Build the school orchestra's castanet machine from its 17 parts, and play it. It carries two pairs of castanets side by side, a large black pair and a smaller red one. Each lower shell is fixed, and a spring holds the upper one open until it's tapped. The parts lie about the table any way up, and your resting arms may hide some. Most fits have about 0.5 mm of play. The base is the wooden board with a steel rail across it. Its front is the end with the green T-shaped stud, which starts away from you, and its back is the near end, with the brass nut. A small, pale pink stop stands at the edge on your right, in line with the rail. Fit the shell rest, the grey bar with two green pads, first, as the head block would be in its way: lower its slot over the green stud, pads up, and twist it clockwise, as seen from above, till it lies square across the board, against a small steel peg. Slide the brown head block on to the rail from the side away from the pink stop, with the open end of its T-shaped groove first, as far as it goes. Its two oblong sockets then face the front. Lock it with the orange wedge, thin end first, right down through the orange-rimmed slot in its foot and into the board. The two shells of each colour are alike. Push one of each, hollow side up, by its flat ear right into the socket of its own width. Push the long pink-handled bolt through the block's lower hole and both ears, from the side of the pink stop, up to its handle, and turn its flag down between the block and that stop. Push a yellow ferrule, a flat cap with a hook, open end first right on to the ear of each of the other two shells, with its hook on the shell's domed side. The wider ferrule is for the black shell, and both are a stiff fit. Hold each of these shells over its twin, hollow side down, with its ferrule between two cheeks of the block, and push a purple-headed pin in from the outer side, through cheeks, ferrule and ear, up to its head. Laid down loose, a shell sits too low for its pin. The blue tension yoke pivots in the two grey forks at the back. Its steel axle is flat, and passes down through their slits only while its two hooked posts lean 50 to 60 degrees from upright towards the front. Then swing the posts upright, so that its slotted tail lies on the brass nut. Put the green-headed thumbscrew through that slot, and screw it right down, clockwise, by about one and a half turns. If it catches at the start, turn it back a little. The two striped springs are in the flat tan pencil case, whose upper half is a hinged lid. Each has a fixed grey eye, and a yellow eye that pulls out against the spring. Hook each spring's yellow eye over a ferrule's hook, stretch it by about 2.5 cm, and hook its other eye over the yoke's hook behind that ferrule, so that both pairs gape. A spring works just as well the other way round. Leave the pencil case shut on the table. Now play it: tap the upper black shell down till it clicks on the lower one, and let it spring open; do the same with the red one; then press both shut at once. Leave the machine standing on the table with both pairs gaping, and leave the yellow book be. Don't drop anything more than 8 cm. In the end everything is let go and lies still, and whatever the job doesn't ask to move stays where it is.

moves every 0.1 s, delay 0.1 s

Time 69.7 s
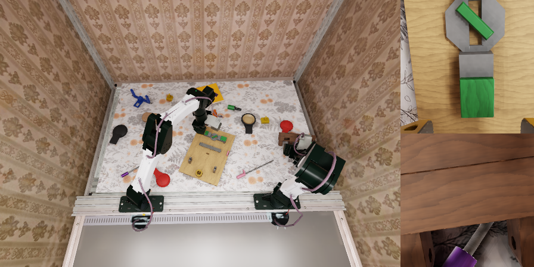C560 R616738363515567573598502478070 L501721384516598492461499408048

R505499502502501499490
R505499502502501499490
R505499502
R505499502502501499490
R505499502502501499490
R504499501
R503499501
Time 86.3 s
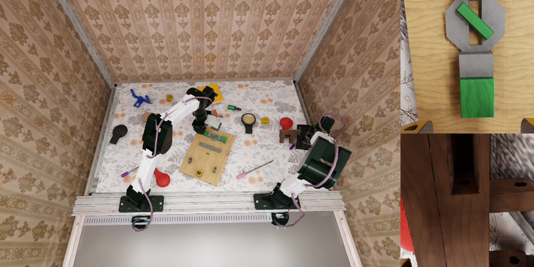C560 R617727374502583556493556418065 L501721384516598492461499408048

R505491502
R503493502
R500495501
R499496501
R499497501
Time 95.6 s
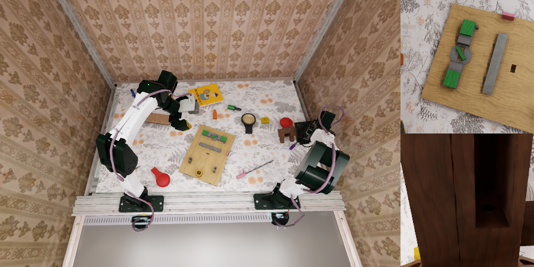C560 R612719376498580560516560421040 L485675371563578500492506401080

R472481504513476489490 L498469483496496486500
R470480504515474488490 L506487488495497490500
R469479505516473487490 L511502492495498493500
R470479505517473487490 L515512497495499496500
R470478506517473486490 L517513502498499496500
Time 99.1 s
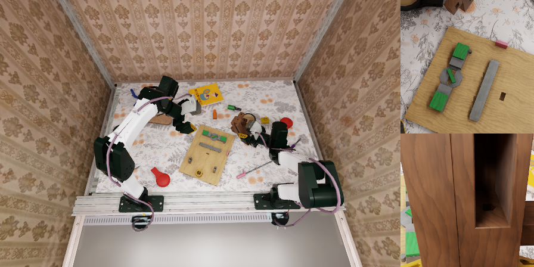C560 R542708373426533558554477581040 L490678369571571499499499400080

R486484497516489498490
R487485497515490498490
R486486496515489498490
R485485496515489498490
R485484496515489498490
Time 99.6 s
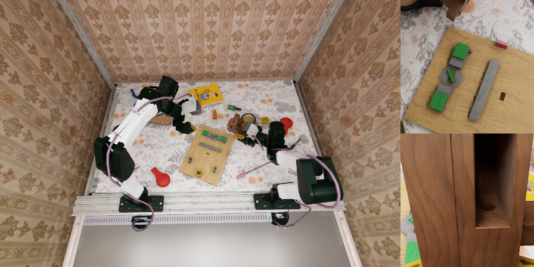C560 R538707373422529556546466582040 L490678369571571499499499400080

R486484496514490499490
R489484497512492500490
R492485498510494501490
R494485498508494501490
R495486498507495501490
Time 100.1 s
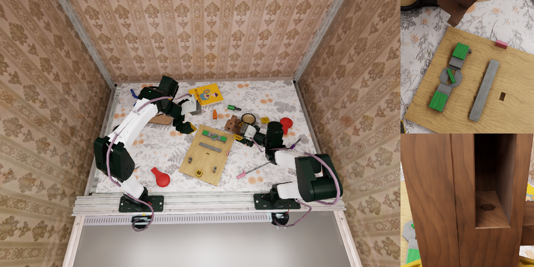C560 R536706372420528554541459582040 L490678369571571499499499400080

R495487497507495501490
R495487498507495501490
R495487498506495501490
R495487498506495501490
R495487498506495502490
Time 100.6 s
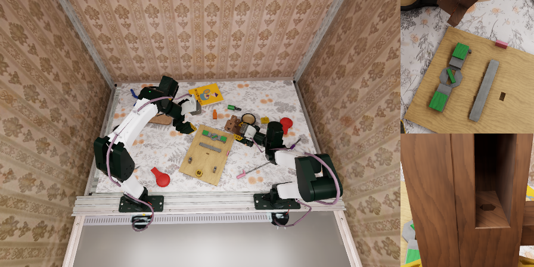C560 R535706372420527553540458582040 L490678369571571499499499400080

R495487498506495502490
R495487498506495501490
R495487498506496501490
R495487498506496501490
R487485497512491500490
R479484497519486498490
R472482496524483496490
R470479496528481496490
R469472498532481497490
R469470500534481498490
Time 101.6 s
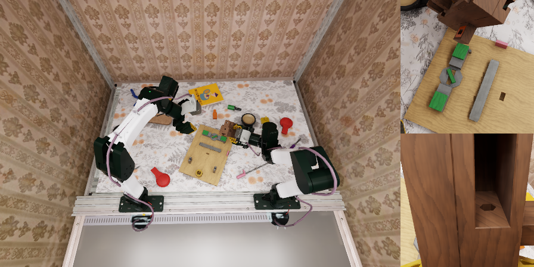C560 R528708370415526545526447580040 L490678369571571499499499400080

R469470500534481498490
R469471499534481499490
R470471498534482499490
R470473497534482500490
R471474496534482500490
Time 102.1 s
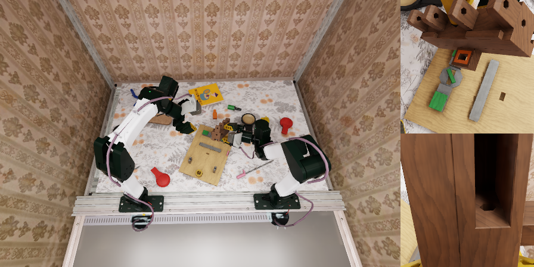C560 R517705370408518534509424565040 L490678369571571499499499400080

R471475496534482501490
R471476495534483502490
R471477494533483502490
R472478494532484503490
R476478495530486503490
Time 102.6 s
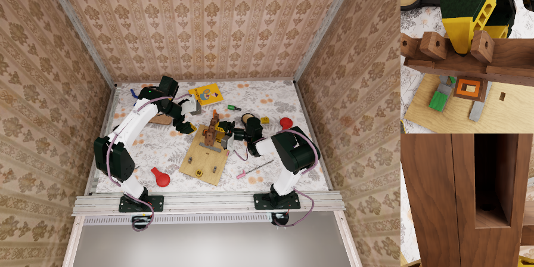C560 R507702369403511520498408539040 L490678369571571499499499400080

R480480496526488503490
R484482496522489503490
R486484496519490503490
R487486496517491503490
R488487496516492503490
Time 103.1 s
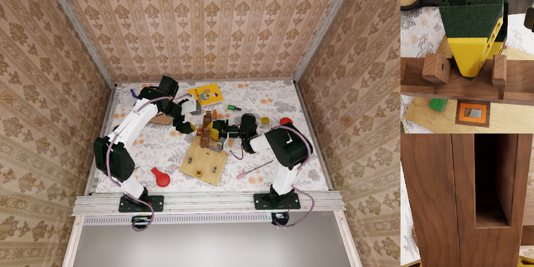C560 R500699369401506511496402517040 L490678369571571499499499400080

R490487496514493503490
R491486497513494503490
R491486497512494503490
R492487498511494503490
R494489498508495502490
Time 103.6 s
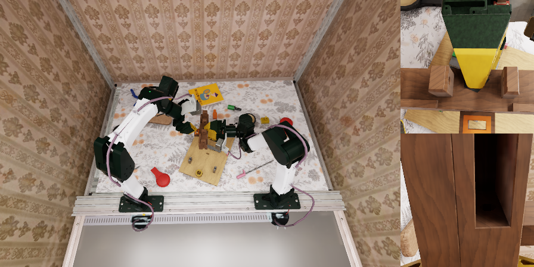C560 R497698368400504506496400507040 L490678369571571499499499400080

R496490498507496502490
R497490498506497502490
R497490499505497502490
R497490499505497502490
R497490499505497502490
R497490499505497502490
R497490498505497502490
R497490499505497502490
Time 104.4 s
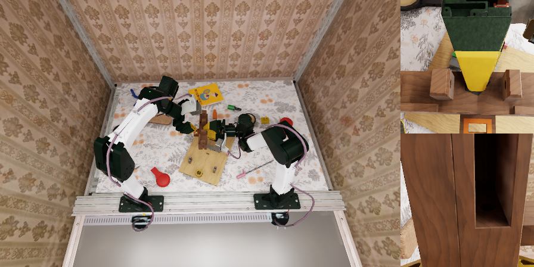C560 R496698368400504505496400505040 L490678369571571499499499400080

R497491499504497502490
R498492499504498502490
R498493499504498501490
R498494499503498501490
R498494499503498501490
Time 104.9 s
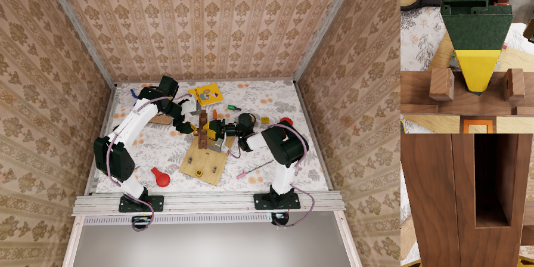C560 R496697368400503504497400503040 L490678369571571499499499400080

R498494499502498501490
R498494499502498501490
R498494499502498501490
R498494499502498501490
R498494499
R498495499
R499497499
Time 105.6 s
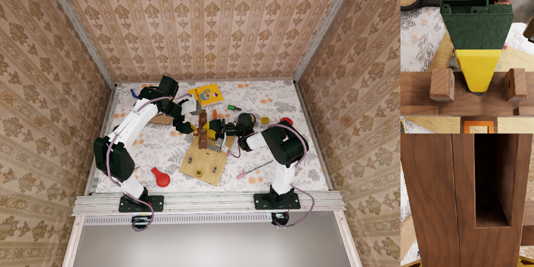C560 R496696368400502503498400502040 L490678369571571499499499400080

R500498499
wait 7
L501500500
L502501500
L504504499
L506506499
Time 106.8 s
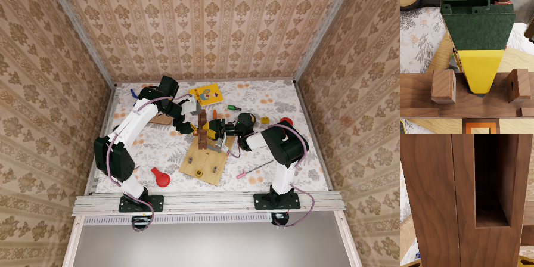C560 R496696367400502502498400501040 L490678369571571499499499400080

L508508499
L509507501
L509507502501500500500
L508507503
L508507504
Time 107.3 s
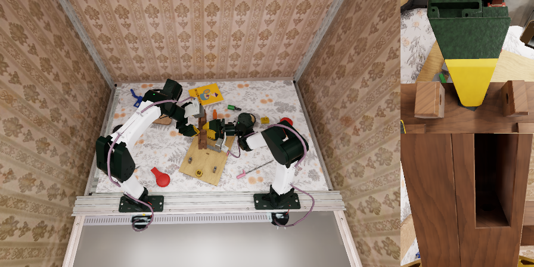C560 R496696367400502502498400501040 L493681367571570497498498400080

L507509504
L506509504
L506510505
L505510505
L505510506
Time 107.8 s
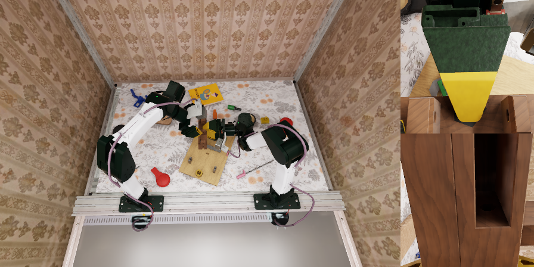C560 R496696367400502502498400501040 L496682366572570496497498400080

L505510506
L505511506
L505510506
L504510506
L503509506502498502500
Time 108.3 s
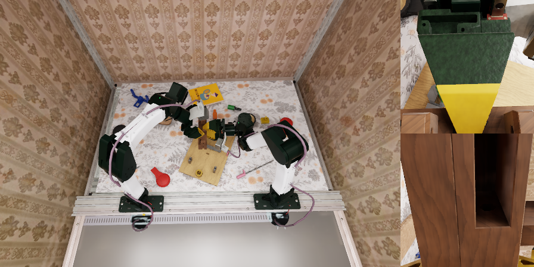C560 R496696367400502502498400501040 L498684366572569496497497400080

L501509506502498502500
L500508506502498502500
L500506506502498502500
L500504506502498502500
L500504506502499502500
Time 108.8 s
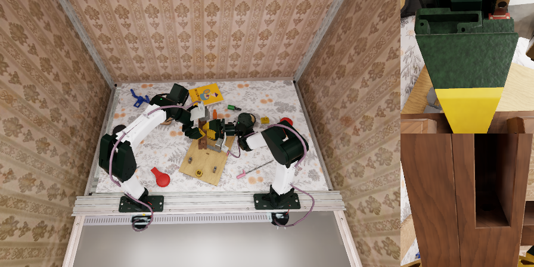C560 R496696367400502502498400501040 L499686366573569496497497400080

L499504506502499502500
L499504506502499502500
L499504505502499503500
L499504505502499503500
L499504506502499502500
L499504506502499502500
L499504506502499502500
L499504506502499503500
L499504506502499502500
L499503506502499502500
L499502505502499502500
L499502505503499502500
L499502505503499502500
L499502505503499502500
L499502505502499502500
L499502505502499502500
L499502504502499502500
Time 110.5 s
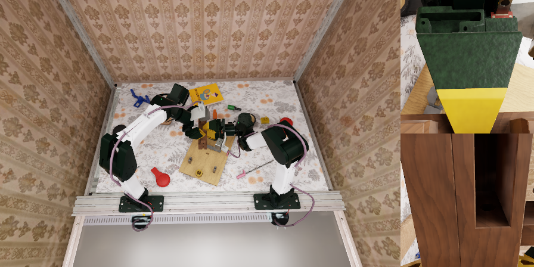C560 R496696367400502502498400501040 L499686367572569496497497400080

L499501504502499502500
L499501504
L499501504
L499501504
L499501504
L500501503
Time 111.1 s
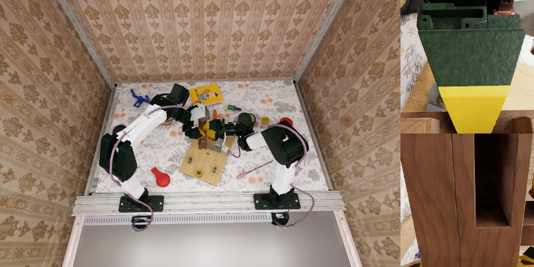C560 R496696367400502502498400501040 L499686367572570497498498400080

L500500503
L500499502
L501498502
L501498501
L501498501
L501498501
L501498501
L501498501
L501498501
L501498501
L501498501
L501498501
L500498501
L500498501
L500498501
L500498501
L500498501
L500498501
L500498501
L500498501500500500460
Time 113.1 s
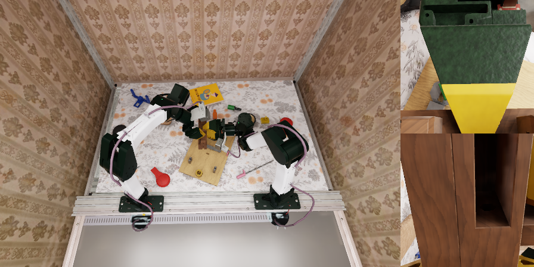C560 R496696367400502502498400501040 L499687367571571498498498400080

L500498501500500500460
L500499501500500500460
L500499501500500500460
L500499501500500500460
hold
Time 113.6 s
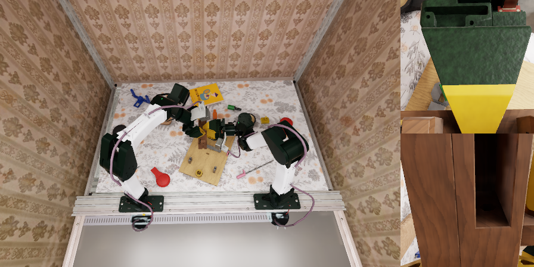C560 R496696368400502502498400501040 L499687368571570498498499400070

hold
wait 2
R500501500500500500530
R499501500500500500530
R499501500500500500526
R499503500 L500498499
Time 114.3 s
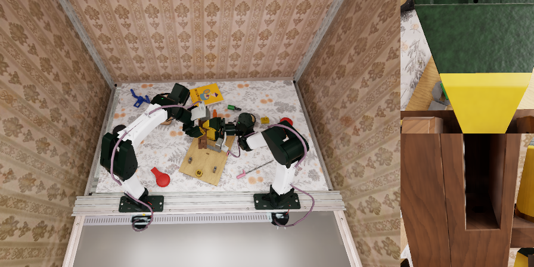C560 R496695368400501502499400499068 L499687368570571498498499400070

R499504500 L500497498
R499505500 L500497498
R499505500 L500497498
R499505500 L500497498
R499505500 L500497498
R499505500 L500497498
R499504500 L500497498
R499504500 L500497499
R499504500 L500497498
R500504500 L500497498
R500504500 L500497499
R499504500 L500497499
R499504500 L500497499
R500504500 L500497499
R500504500 L500497498
R501504500 L499497499
R502504500 L498497499
R505504500 L497497499
R508505501 L496497498
R511505500 L494497498
R514505499 L492497498
R518505499 L489497498
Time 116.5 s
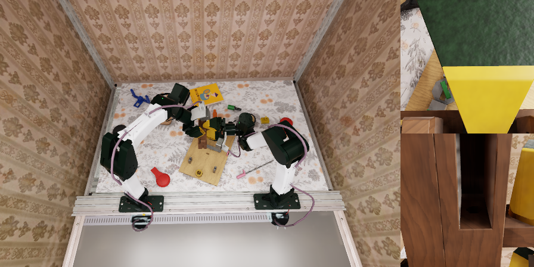C560 R496695368400501502499400499068 L499687368570571498498499400070

R519504497 L488497496
R522502496 L486497495
R525501496 L484496493
R529501496 L482497492499501498490
R530501495 L480498491
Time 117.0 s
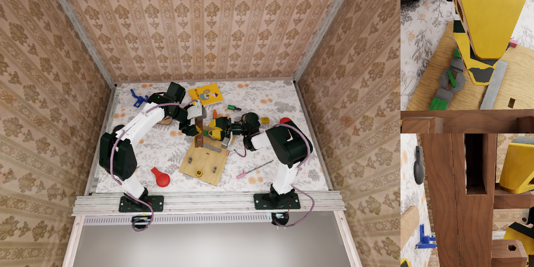C560 R504696369400502503498400499068 L494687370570572500500500400070

R533501497499501499500 L479502493498497500490
R536501501498502499500 L477506495498493501490
R539502508498505499500 L475511499498487503490
R539505514497508499500 L473513505499481504490
R532507511496507499500 L473514513500476505490
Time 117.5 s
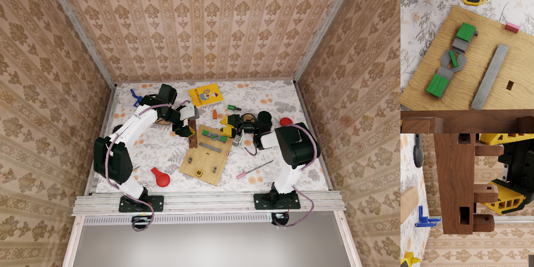C560 R518694372400501510499400498068 L486689370569572504508498400070

R524506508497506500500 L472514518501474505490
R513506502497503500500 L472514520502472504490
R507506498497501500500 L471515521502471503490
R504507497496500500500 L471514521503470502490
R504507497496500500500 L471512523504470502490
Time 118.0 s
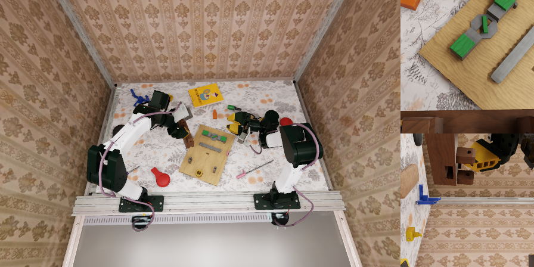C560 R524694376401501516498400497068 L476695373561576521536497407070

R504507497495500500500 L471511524505469501490
R504507497495500500500 L470510524506469500490
R504507497495500500500 L470509524507469499490
R504507497495500499500 L470508525507469498490
R504507497495500499500 L470507526508469497490
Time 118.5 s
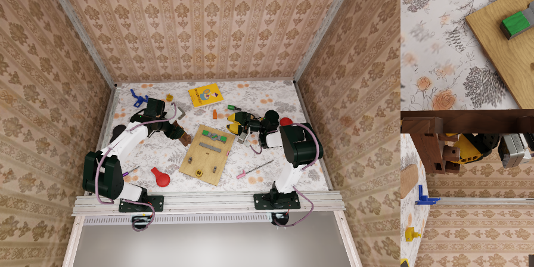C560 R524694376401501516498400497068 L467701378549577540565498424070

R504508497495500500500 L470506526509468496490
R504508497495500500500 L471505524510469496490
R504508497495500500500 L473503523511471496490
R504508498495500499500 L480500521511475496490
R504508497495500499500 L486499518510479497490
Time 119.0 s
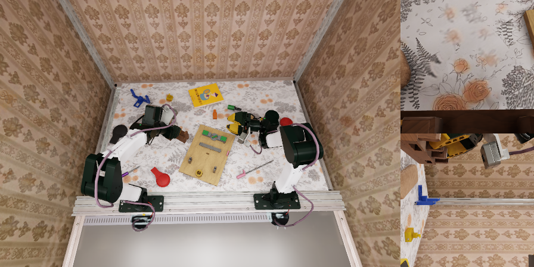C560 R524694376401501516499400496068 L458707382537575555585497447070

R504508498495500499500 L496499512509485498490
R504508498495500500500 L503500508508489499490
R504508498495500500500 L509502503507493500490
R504508498495500500500 L511504501506494500490
R504508498495500500500 L509505501505494500490
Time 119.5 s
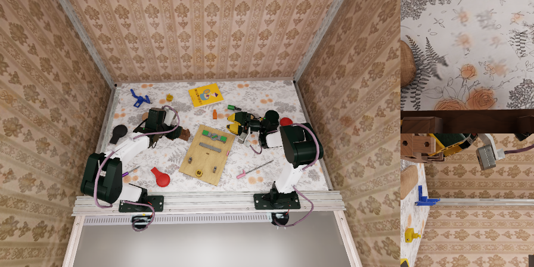C560 R524694376401501516499400496068 L460709383532573561590497456070

R504508498495500499500 L507506502505494501490
R504508498495501499500 L505506503505494501490
R504508498495501499500 L503507504504494501490
R504508498495501500500 L501508504504494501490
R504508498495501500500 L501509504503494502490
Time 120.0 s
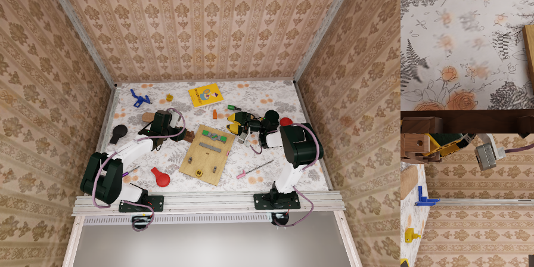C560 R524694376401501516498400496068 L465710381533572561590496457070

R504508498495501500500 L500509504503494502490
R504508499495501500500 L500509504503495502490
R504508499495501500500 L499508504504495502490
R504508499495501500500 L498507505504495502490
R504508499495501500500 L497507505504495501490
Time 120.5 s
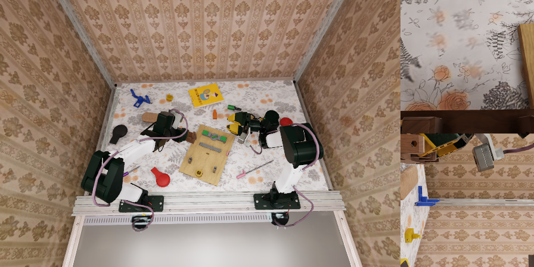C560 R524694376401501516499400496068 L467711380532572561590497457070

R504508499495501500500 L495506506503495501490
R503507499495500499500 L495506506503495502490
R502506499496500499500 L495505506503495502490
R501505499497500500500 L495505506503495502490
R500505499 L495505506504495502490
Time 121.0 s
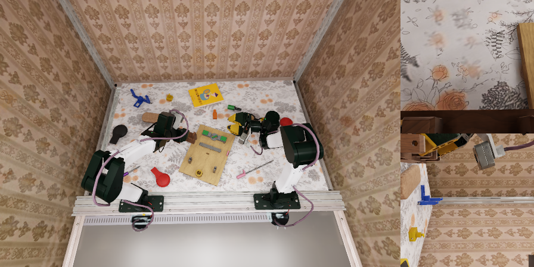C560 R525694376401501517498400498068 L467712380532572561590496457070

R500504499 L495505506504495502490
R500504500 L495505506504495502490
R500504500 L496505505503496502490
R500504500 L496505505503496501490
R500504500 L496505505503496501490
R500504500 L496505505503496502490
R500504500 L496505505503496502490
R500504500 L496505505503496501490
R500503500 L496505505503496501490
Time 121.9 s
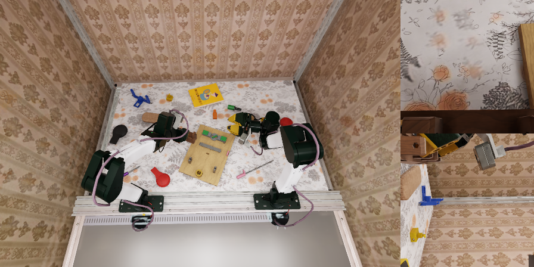C560 R525695375401501516499400500068 L467712380531572562591497458070

R500502500 L496505505503496502490
L496505505503496502490
L496505505503496501490
L496505505503496501490
L496505505503496502490
L496505505503496502490
L496505505503496502490
L496505505503496501490
L496505505503496501490
L496504504503496501490
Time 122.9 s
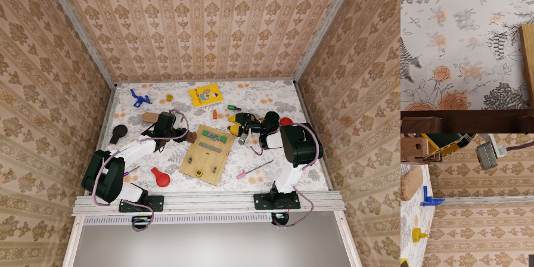C560 R525695375401502516498400500068 L467712381531572562591497458070

L496503504503497501490
L496503504503497501490
L497503504503497501490
L496504503503497501490
L496503503503497501490
